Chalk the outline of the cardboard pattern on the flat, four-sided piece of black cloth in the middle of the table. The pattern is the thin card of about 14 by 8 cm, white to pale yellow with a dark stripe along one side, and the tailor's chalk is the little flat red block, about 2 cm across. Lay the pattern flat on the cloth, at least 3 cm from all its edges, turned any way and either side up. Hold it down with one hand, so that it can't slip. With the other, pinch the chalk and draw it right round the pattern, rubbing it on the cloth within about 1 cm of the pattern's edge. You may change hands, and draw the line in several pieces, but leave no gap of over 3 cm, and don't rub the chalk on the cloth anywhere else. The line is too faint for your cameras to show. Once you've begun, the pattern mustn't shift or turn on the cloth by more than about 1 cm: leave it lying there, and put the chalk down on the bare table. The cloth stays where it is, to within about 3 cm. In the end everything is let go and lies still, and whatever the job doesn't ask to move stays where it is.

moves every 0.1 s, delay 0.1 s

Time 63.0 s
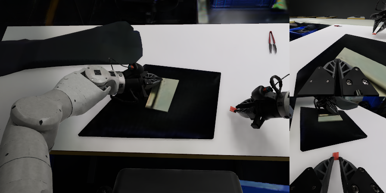C560 R564708356438572531545501589015e617608280 L503711391582547532536501407000e434631310

R505498503 L500504497
R505500502 L500504497
R504500503 L500504497
R505501503 L500504497
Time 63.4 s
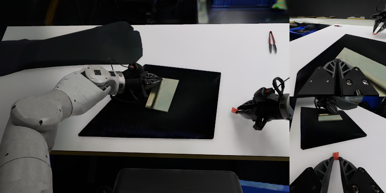C560 R566709355437571532546501589015e617608280 L503711391582547532536501407000e434631310

R504500503 L500504497
R503500503 L500504497
R503499504 L500504497
R503499504 L500504497
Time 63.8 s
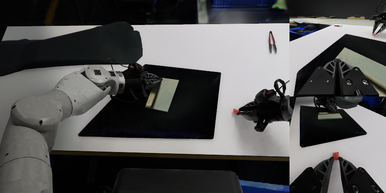C560 R567711355438571532546500589015e617609280 L503711391582547532536501407000e434631310

R502499503 L500504497
R502499503 L500504497
R502499503 L500504497
R502499504 L500504497
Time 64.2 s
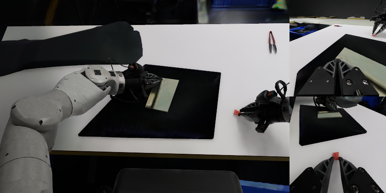C560 R568712355438571532546500589015e617609280 L503711391582547532536501407000e434631310

R501500504 L500504497
R500500504 L500504497
R500500504 L500504497
R500499505 L500504497
